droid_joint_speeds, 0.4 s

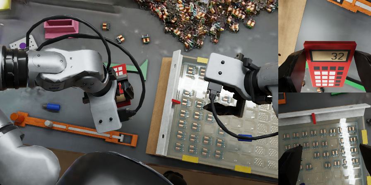R joints -90 -52 74 9 39 26 66, 300 -47 142, -11 48 -87, 98 20 -1, 79. L joints -80 89 -86 -38 -1 2 -57, 193 126 91, 1 -24 -97, -62 76 -20, 62. Camera 100 17 724, 20 11 -97, 47 -88 0

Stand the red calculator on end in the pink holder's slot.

[0.00, 0.00, 0.00, 0.00, 0.00, 0.00, 0.00, 0.00, 0.04, 0.28, 0.04, 0.29, -0.43, -0.34, 0.10, 0.38]
